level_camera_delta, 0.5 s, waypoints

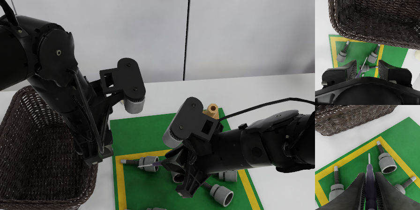R 23 461 324, -64 69 34, 44 -3 90, 10. L -88 410 329, 19 97 18, -25 -13 96, 40. Camera 583, 0 71 71, 100 0 0

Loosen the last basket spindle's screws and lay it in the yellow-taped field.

R497509492497499499490 L500500500500500500499
